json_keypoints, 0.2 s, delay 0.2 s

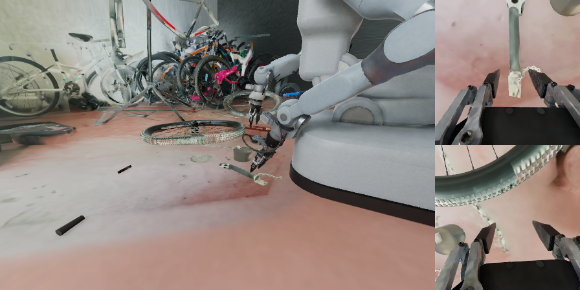R 352 -260 137, 11 0 -99, -21 -98 -2, 69. L 178 187 59, 44 -13 -89, -30 -95 0, 53. Camera -68 963 457, 46 -82 -34, -87 -49 0
{"right": {"points": [338.9, -260.5, 256.4, 361.0, -216.8, 138.1, 342.7, -303.9, 136.0]}, "left": {"points": [126.3, 203.2, 165.6, 167.7, 152.3, 58.8, 189.3, 221.9, 58.8]}}

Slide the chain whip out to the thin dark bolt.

{"right": {"points": [338.8, -260.5, 256.3, 360.8, -216.5, 138.0, 342.4, -304.2, 135.9]}, "left": {"points": [137.8, 194.2, 151.4, 179.9, 143.5, 44.7, 200.8, 213.2, 44.7]}}
